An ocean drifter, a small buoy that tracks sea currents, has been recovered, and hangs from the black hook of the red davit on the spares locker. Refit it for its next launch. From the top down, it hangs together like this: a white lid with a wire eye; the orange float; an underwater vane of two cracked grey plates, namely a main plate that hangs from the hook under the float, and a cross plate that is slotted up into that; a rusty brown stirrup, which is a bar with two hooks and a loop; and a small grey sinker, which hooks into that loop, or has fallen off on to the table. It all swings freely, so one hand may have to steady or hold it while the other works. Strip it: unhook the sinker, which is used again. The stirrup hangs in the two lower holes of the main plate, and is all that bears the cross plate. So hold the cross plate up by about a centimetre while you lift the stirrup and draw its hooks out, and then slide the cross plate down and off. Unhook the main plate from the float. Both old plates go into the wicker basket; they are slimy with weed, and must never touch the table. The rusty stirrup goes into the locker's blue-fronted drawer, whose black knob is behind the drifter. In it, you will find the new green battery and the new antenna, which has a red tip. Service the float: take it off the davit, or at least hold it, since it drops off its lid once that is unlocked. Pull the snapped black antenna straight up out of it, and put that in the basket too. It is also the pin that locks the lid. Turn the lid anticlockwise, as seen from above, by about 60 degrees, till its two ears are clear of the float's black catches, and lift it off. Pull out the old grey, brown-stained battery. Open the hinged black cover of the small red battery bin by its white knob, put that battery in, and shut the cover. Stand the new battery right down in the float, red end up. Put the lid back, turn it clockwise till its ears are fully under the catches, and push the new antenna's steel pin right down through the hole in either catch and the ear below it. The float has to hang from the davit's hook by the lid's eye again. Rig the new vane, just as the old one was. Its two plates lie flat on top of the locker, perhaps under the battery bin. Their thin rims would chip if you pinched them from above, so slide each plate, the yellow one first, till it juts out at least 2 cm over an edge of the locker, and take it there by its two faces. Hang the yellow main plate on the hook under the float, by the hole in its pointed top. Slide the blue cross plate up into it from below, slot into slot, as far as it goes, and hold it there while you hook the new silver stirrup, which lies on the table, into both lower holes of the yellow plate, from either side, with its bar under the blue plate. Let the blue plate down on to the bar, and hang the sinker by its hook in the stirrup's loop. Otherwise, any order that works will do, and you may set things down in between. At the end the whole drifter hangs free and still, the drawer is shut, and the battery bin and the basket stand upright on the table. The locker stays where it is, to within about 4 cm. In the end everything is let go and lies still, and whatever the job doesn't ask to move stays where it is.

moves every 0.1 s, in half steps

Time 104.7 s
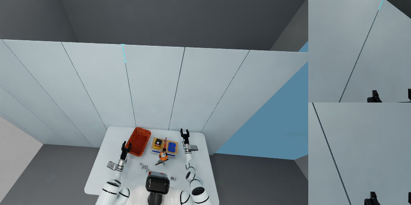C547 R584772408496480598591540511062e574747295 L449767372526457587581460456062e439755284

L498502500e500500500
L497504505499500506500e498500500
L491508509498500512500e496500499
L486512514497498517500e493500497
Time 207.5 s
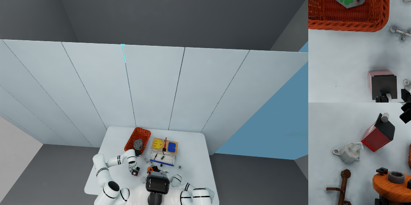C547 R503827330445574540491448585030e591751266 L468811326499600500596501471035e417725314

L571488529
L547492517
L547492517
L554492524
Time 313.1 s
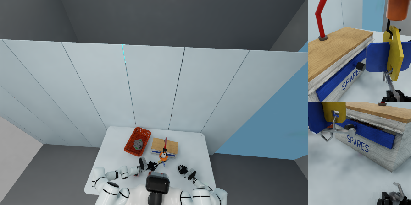C547 R570835339454554570583499556020e606740262 L517817338579552532537500407010e413739295

R440470489498520502490
R439490487498526500490
R422496482497528505490
R443498487497518507490
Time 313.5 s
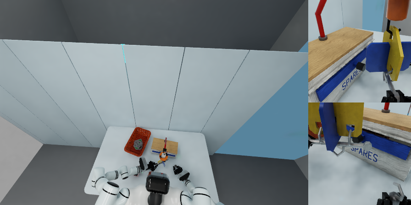C547 R558832338465555576590498543020e599743245 L517817338579552532537500407010e413739295

R444496491497518507490
R441496495500524502490
R413492489499528506490
R440496493499520506490
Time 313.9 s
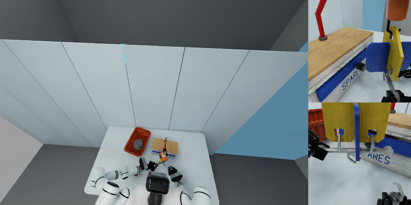C547 R546831336476555580595498530020e580748234 L517817338579552532537500407010e413739295

R452490504501516506490
R458492505500512502490
R452492504499512504490
R462492504500510502490
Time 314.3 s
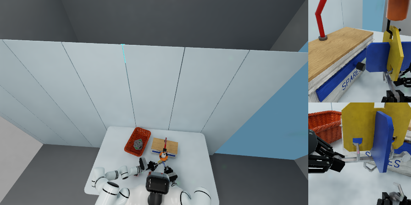C547 R538830336481555581597499523020e566749231 L517817338579552532537500407010e413739295

R480494503500508502490
R485496504
R483496507e491502506
R483496509e493502505
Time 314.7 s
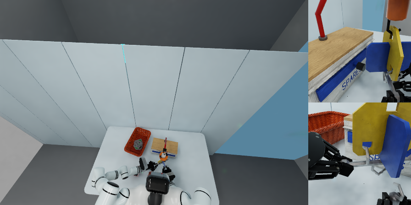C547 R535830337483555582598499521020e561748231 L517817338579552532537500407010e413739295

R483494509
R485494508
R483494509
R485494508
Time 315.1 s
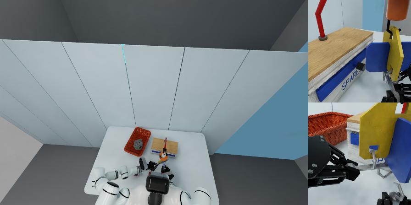C547 R532829338483555582598499521020e561749232 L517817338579552532537500407010e413739295

R489494506
R497496505
R499496504
R499496504
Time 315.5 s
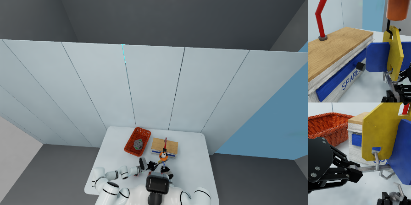C547 R531829338483555582598500520020e561749232 L517817338579552532537500407010e413739295

R499496504
R499496504
R498498502
R500498502
hold
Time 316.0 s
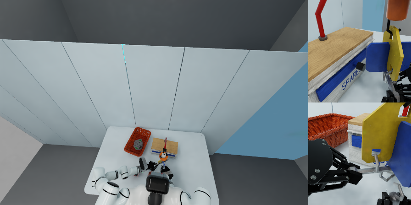C547 R531829339483555582598500520020e562749233 L517817338579552532537500407010e413739295

hold
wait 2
R494500511502498498490
R485500523501496494490
R478502528
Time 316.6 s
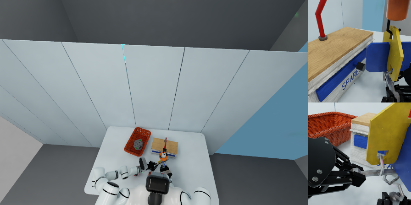C547 R530829341483555582597497522020e563751235 L517817338579552532537500407010e413739295

R480504527
R489510518
R493514509
R496510503500500500521e520508523
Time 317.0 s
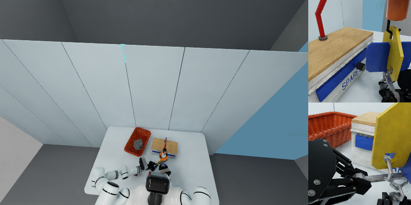C547 R528831344483555582598498521020e565753241 L517817338579552532537500407010e413739295

R498502502500498500521e516504514
R502502502500498500518
R504502499
hold
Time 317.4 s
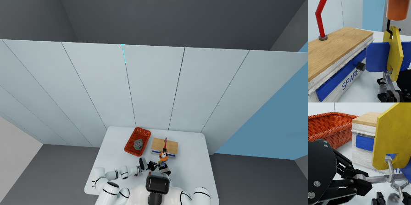C547 R527831344482555582598499522040e568753242 L517817338579552532537500407010e413739295

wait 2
R506484475 L500500500500500500521
R515468451 L500500500500500500521
R525464437 L500500500500500500517
R523480454e531480465
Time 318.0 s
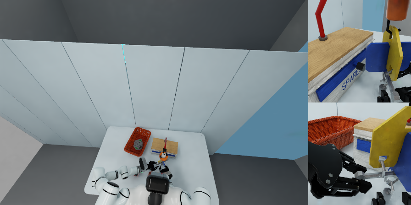C547 R529825336482554582597498523040e571749233 L517817338579552532537500407029e413739295

R530480459e542480473
R542468459
R551464453
R535480462
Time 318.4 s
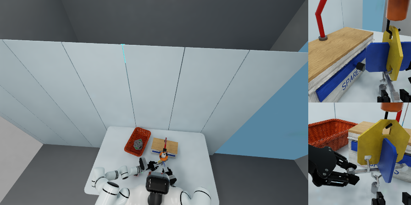C547 R536819329482554582597498522040e578744227 L517817338579552532537500407029e413739295

R517494481
R505498493
L476486490
L454470481
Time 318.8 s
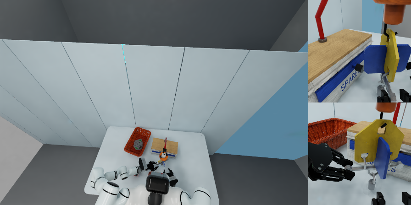C547 R537818327482555582597498522040e580743225 L515815336580551531537499407029e411738294

L441472483
Re509504509 L458486490
Re509504509 L466488491
L470484489
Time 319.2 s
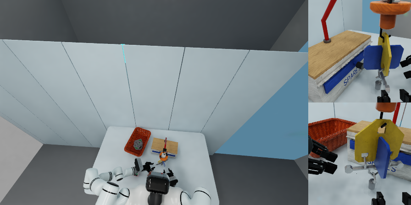C547 R537818327482555582597498522040e581743226 L507810334580552532537499407029e404732291

L468486491
L474490492
L479492493
L483494495
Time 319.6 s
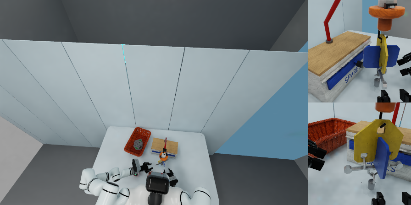C547 R538818327482555582598498522040e581743226 L503808332579552532537500407029e400729290

L485496494
L487494494
L487494494
Re509504509 L487494496
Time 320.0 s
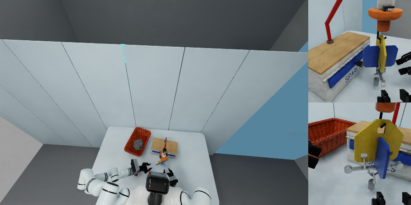C547 R537818327482555582598498522040e581743226 L501806331579552532537500407029e399727289

Re510504511 L489498498
L494500499
L496502499
hold
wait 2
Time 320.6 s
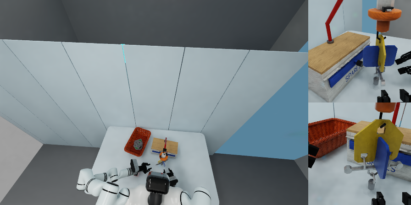C547 R537818327482555582597498522040e582743227 L500806331579552532537500407029e398726289

hold
hold
hold
hold
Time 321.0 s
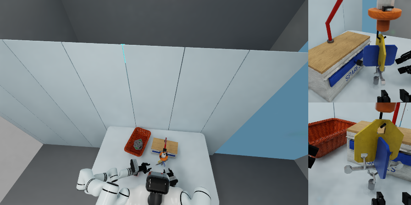C547 R537818327482555582597498522040e582743227 L500806331579552532537500407029e398726289

hold
hold
hold
hold
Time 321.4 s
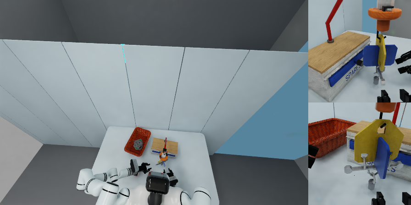C547 R537818327482555582597498522040e582743227 L500806331579552532537500407029e398726289

hold
hold
hold
hold
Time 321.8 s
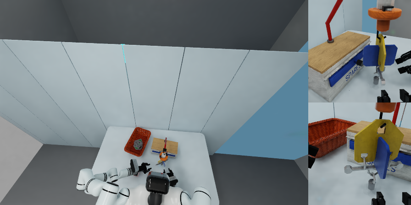C547 R537818327482555582597498522040e582743227 L500806331579552532537500407029e398726289

done
